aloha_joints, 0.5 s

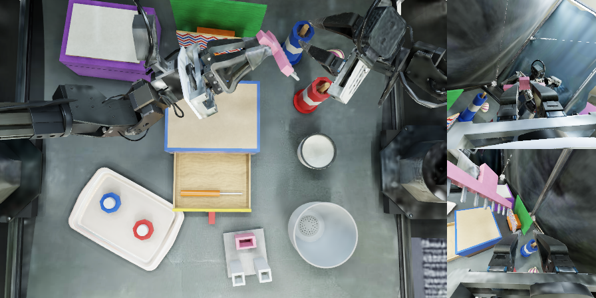R joints -35 -27 54 42 -1 -56, 224 -158 220, 52 73 -45, 85 -47 24, 26. L joints 15 16 30 -11 -67 -37, 172 -65 285, 39 -86 33, -74 -8 67, 24. Camera -5 -1 700, 8 -3 -100, 0 -100 3
[0.255, 0.281, 0.530, -0.192, -1.163, -0.642, 0.38, -0.609, -0.470, 0.936, 0.725, -0.022, -0.971, 0.41]

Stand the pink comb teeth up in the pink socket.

[0.262, 0.277, 0.523, -0.195, -1.166, -0.642, 0.06, -0.532, -0.483, 0.982, 0.645, -0.151, -0.890, 0.42]
